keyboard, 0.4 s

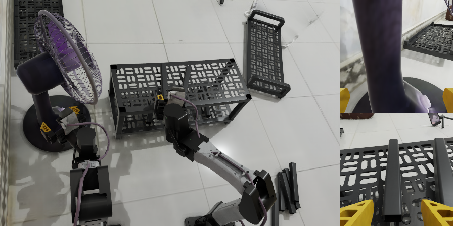R 189 829 557, -5 30 95, 100 0 5, 47. L -191 934 486, -71 9 70, 70 0 71, 93. Camera 1093, 20 84 50, 97 -23 0

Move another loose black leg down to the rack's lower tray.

R> a2 f6 w11 x1
